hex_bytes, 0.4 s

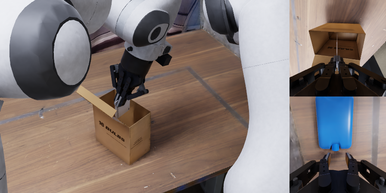R 401 761 972, -1 100 -1, -94 -1 -34, 38. L -65 610 744, -36 93 -7, 69 22 -69, 3. Camera 806, 0 63 78, 100 0 0

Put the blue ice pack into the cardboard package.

8287FB85D8008008008D28987F79D77F57FA7E0FEA
